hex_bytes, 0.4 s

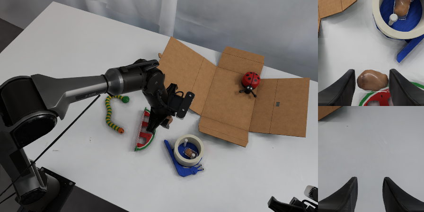R 332 581 60, 34 77 54, 85 -1 -53, 28. L 30 641 316, 25 97 -3, -44 9 -89, 39. Camera 732, 0 87 49, 100 0 0

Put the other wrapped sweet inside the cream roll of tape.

800800800800800800BB5AFF8D889C723756C22A63
